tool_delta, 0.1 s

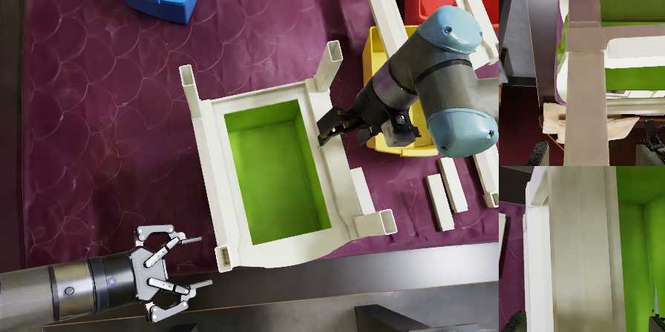R 176 804 210, -32 91 -25, -92 -36 -13, 87. L -77 692 -17, 85 50 19, -22 -1 98, 65. Camera 1229, 0 98 19, 100 0 0

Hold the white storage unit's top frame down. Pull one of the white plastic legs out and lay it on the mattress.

R505503513500500500500 L503496512500500500501
